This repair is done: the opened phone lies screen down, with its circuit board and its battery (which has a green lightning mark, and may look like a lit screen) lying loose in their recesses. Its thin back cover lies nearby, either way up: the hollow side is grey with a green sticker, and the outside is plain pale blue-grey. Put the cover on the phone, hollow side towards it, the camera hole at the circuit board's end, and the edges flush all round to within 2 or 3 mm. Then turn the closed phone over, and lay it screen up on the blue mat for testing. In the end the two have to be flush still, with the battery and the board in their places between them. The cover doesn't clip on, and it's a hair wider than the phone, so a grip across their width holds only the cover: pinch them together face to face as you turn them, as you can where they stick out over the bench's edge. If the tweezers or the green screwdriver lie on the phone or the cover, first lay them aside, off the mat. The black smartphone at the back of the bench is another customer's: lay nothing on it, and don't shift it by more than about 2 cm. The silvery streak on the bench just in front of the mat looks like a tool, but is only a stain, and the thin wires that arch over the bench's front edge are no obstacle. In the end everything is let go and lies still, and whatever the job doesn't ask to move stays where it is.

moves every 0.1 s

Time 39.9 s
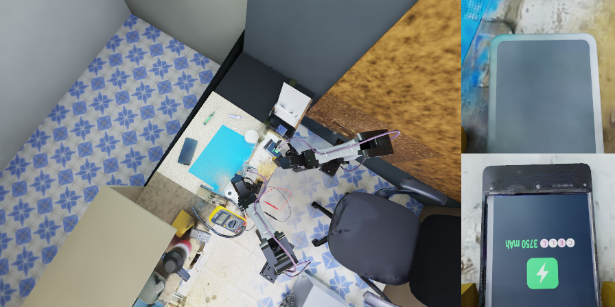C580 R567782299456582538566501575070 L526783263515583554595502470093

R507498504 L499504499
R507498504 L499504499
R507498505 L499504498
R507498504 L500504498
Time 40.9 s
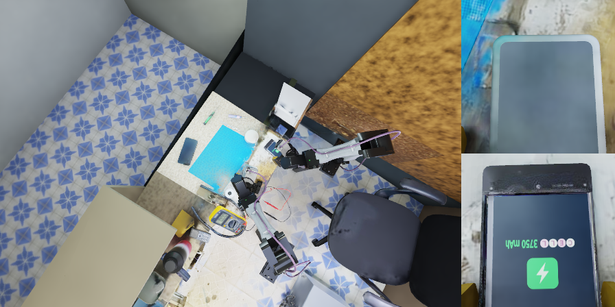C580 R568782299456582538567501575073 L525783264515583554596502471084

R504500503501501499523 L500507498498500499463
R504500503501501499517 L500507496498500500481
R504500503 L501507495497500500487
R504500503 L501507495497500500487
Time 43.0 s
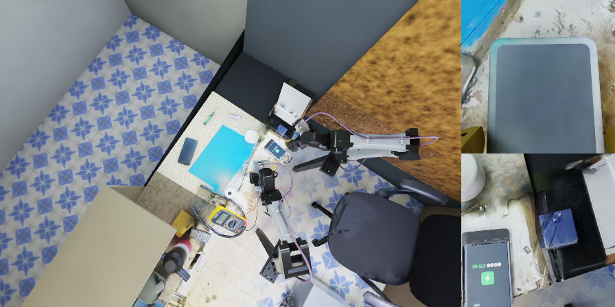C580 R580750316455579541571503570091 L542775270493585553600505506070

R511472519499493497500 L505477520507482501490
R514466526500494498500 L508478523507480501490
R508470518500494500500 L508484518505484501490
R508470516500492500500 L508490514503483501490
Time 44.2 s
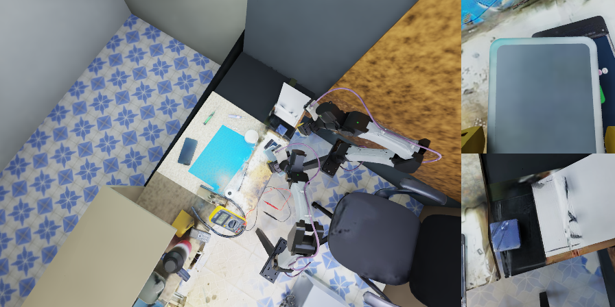C580 R591737332462583540570498571091 L562773290468582547584502554070

R492487499500496505500 L503499497498478502490
R491487499501496505500 L500500494498480502490
R491487499501496505500 L501500497499482502490
R492487499501496505500 L503500497499485502490
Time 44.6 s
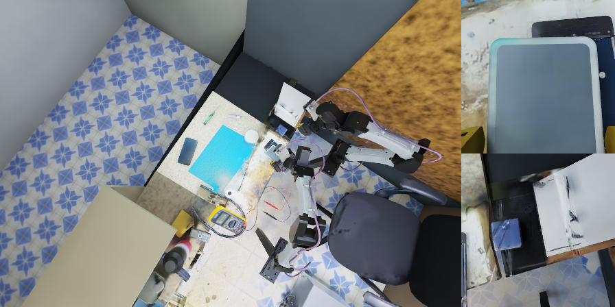C580 R591737332462584539570498572091 L565775291461583539573502568070

R492486500501497505500 L503498497499488502490
R492486500501497505500 L500497498499491503490
R492487500501497505500 L496497499499493503490
R492487500501497505500 L494496499499496504490
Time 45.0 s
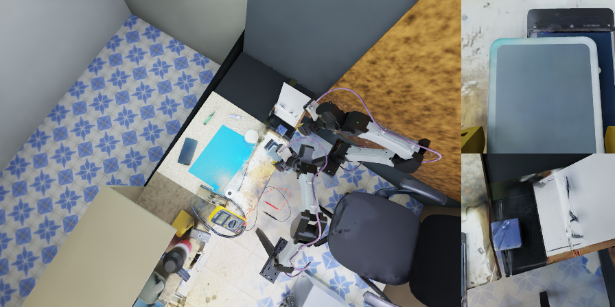C580 R591737332462584539570498572091 L568777292459584536568502573070

R492487500501497505500 L494496501499497504490
R493487500501497505500 L494496503499498504490
R493487500501497505500 L495495503500499503490
R493487500501497504500 L494494500499499503490
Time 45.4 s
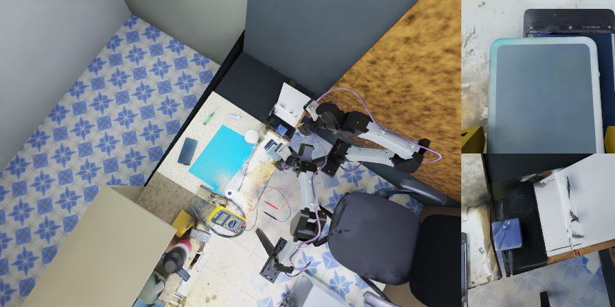C580 R591737332461584539569498572091 L568778293458584535567502574070

R493487500501497504500 L494493499499499503490
R493487501501497504500 L494492499499499503490
R494489500501497504500 L494493499499499503490
R494490500501497504500 L494493498499499503490
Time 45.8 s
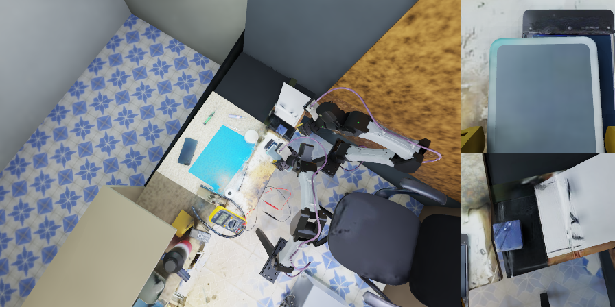C580 R590737332461583539569499572091 L568778293458584535567502574070

R494490500500497504500 L494493498499499503490
R494490500500497504500 L494493498499499503490
R494490500501497504500 L494493498499499503490
R494490500501497504500 L494493498499499503490
R494490500501497504500 L494493498500499503490
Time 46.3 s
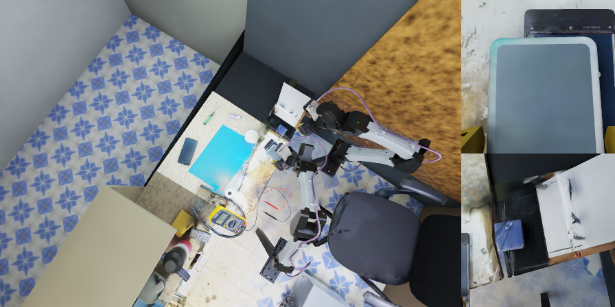C580 R590737332460583539569499573091 L567778293458584535567503574070

R494490500501498504500 L494493499500499503490
R494490500501498504500 L495495499
R494490500501498504500 L496495499
R494490501501498504500 L496495499
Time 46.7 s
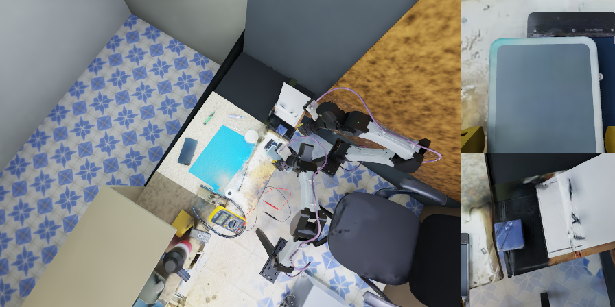C580 R590736332460583539569499573091 L567778293457583535567504574070

R495490501501498504500 L497495499
R495490501501498503500 L497495499
R494490500501498503500 L497495499
R494491500501498503500 L497495499
R496492500501498503500 L497495500
R496493501500498503500 L497495500
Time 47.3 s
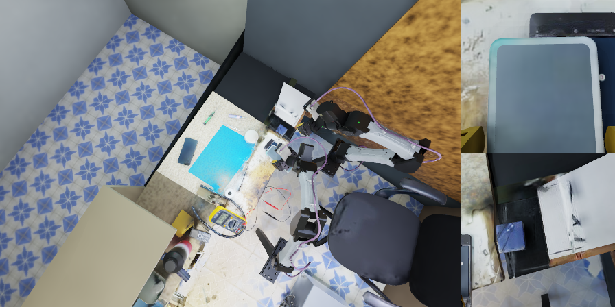C580 R590736332460583539568499573091 L567777292456583534567505574070

R496493501500498503500 L498495500
R496493500501498503500 L498495501
R496493500501498502500 L498495501
R496493501 L499495501
R496493501 L498495501
R497493501 L498496509
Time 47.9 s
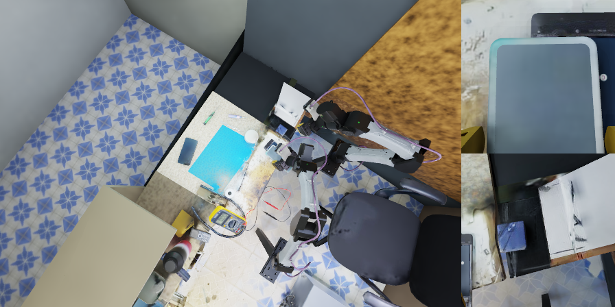C580 R590736331459583538568500573091 L567777292456583534567505574070

R496493501 L497496516500501500490
R496493501 L498497516
R496493501 L498502512
R497493501 L495505508497502501490
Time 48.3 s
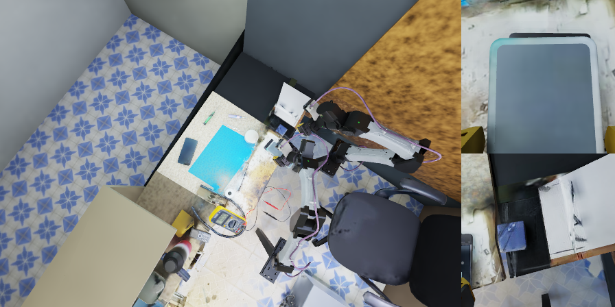C580 R590736331459583538568500573092 L568775298456582537567502574070

R497493501 L495505509497502500490
R497494500 L494505508497502500490
R497495500 L494505507497502500490
R497495500 L493507506497502500490
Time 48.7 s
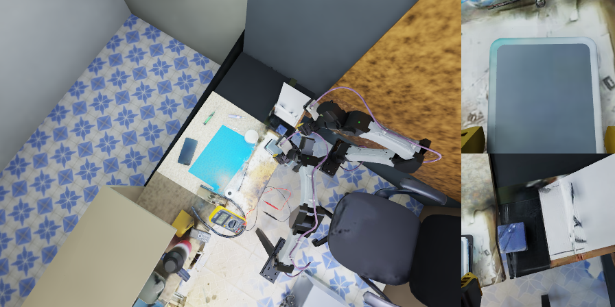C580 R589735332459583539568499574092 L568776301456582537567503574070

R497495500 L494508504496502500490
R497495500 L495510502497502500490
R497495500 L495510501497502500490
R497495500 L495508500497502500490
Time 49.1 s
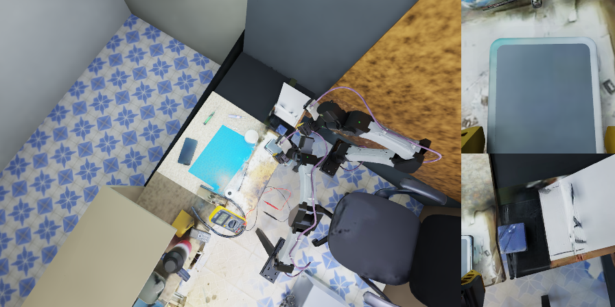C580 R589735332459582539568499574092 L568777302456582536567504574070

R498496500 L495508500498502499490
R498497500 L495507500498502499490
R498498500 L495506500
R498498499 L495506500
R498498500 L496506500
R498497500 L496506500
R498497500 L496506500
R498498499 L496506500
R498498500 L496506500
R498498500 L496506500
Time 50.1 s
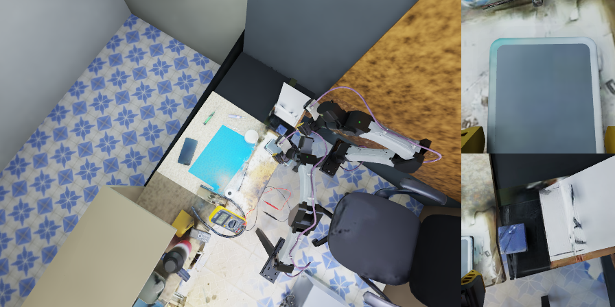C580 R589735332458582539567499574092 L567778302456582536568504574070

R498498500 L496506500
R498498500 L497505500
R498498500 L498505500
R498498500 L500504500
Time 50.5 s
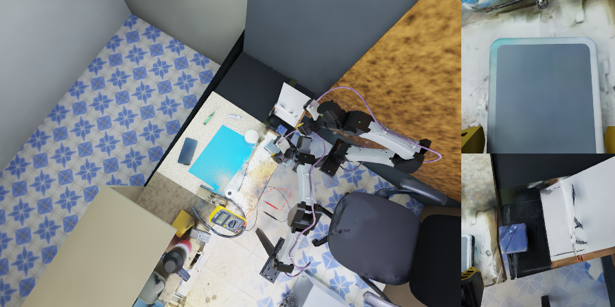C580 R589735331458582538567500574092 L566778302457583535568505573070

R498497500 L502503500
R499498501 L502503500
R499498501 L502502501
R499498500 L502502501
R499498501 L502502501
R499498501 L501502501
R499498501 L502502501
L502502501
L502502501
L502502501
L502504501
L501506501
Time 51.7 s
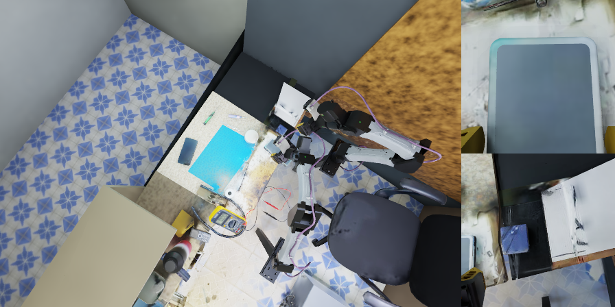C580 R589734331457582538567500575092 L566778302457583535568505573070

L501507500
L501508500
L501506500
L501505501
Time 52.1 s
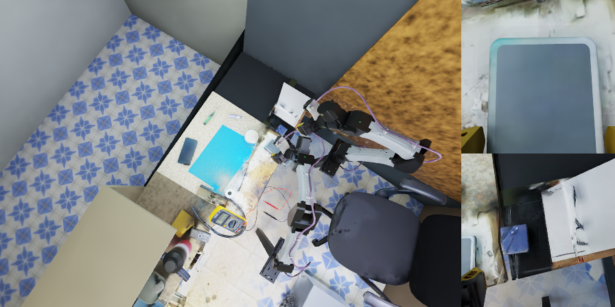C580 R589734331457582538567500575092 L566780302457583535568505573070

L501504500
L501504500
L501504500
L501503500
L501503500
L501503500
L501503500
L501503500
L501503500
